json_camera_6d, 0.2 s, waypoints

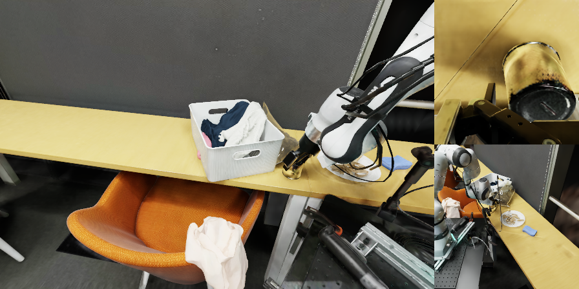R 293 80 808, -19 64 74, -86 26 -44, 87. Camera 548, 3 -83 -55
{"arm": {"position": [0.293, 0.080, 0.808], "rotation": [0.478, 0.722, -0.500, -0.858, 0.262, -0.442], "gripper": 0.087}}

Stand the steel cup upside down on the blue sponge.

{"arm": {"position": [0.293, 0.079, 0.806], "rotation": [0.479, 0.721, -0.501, -0.858, 0.263, -0.441], "gripper": 0.084}}
